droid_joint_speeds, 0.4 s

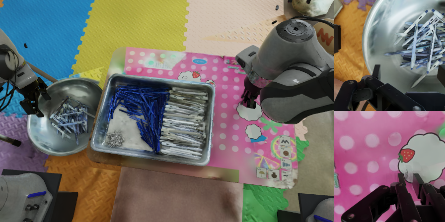R joints 15 17 16 -146 -15 161 -40, 376 -227 294, 0 0 -100, -99 13 0, 21. L joints -2 25 11 -147 -13 152 100, 325 542 220, -33 -8 -94, 93 16 -34, 89. Camera 51 -8 984, 36 7 -93, 8 -100 -5

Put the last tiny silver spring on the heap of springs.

[0.02, 0.06, -0.03, 0.01, -0.07, 0.05, 0.05, 0.77, 0.00, 0.00, 0.00, 0.00, 0.00, 0.00, 0.00, 0.00]
